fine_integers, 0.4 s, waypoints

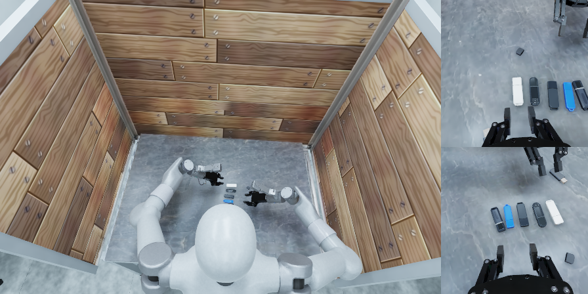R 415 -121 86, 16 75 -64, 98 -20 0, 36. L 520 29 77, 7 -77 -64, -100 -4 -5, 25. Camera -88 34 1356, 55 1 -84, 5 -100 3
41531,-12053,8629,-18939,-15491,-8882,3593,52009,2932,7691,17310,-17007,8704,2518

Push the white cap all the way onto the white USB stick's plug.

41554,-12057,8638,-18962,-15479,-8869,3610,52115,3046,7890,17428,-16907,8665,2534
